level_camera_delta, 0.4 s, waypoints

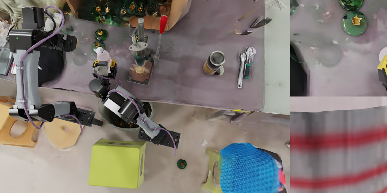R -200 1034 387, 6 10 99, 100 -3 -6, 58. L -347 827 406, 13 89 44, 96 -1 -27, 93. Camera 1573, 0 98 19, 100 0 0

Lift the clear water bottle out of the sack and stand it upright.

R501497500501500502535 L500500500
